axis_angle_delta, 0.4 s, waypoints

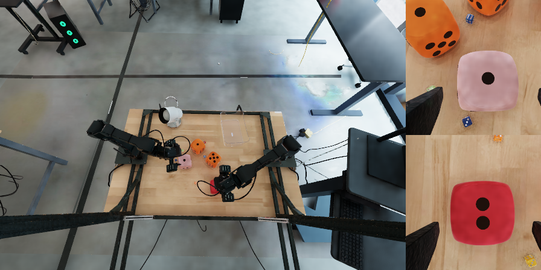R -196 -84 132, -2 35 -94, 100 6 0, 80. L -44 165 140, 9 -53 -84, -99 -15 -1, 80. Camera -319 29 1056, 42 -1 -91, 2 -100 1

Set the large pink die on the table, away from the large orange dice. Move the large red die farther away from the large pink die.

right position: -0.2 0.0 -0.1; rotation: -0.97 0.21 0.12 1.0
left position: -0.4 -0.9 -1.4; rotation: 0.97 0.16 0.17 13.5
